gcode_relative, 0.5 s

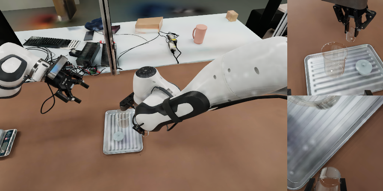R 454 -99 73, 0 -1 -100, 63 -78 1, 35. L 613 151 199, -28 -74 -61, -93 36 0, 88. Camera 0 0 810, 67 -13 -73, -20 -98 0

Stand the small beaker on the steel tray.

T1 G91 G1 X7.5 Y29.6 Z-1.5 A0.3 B0.2 C2.8 S0.0
T2 G91 G1 X0.0 Y0.0 Z0.0 A0.0 B0.0 C0.0 S87.6
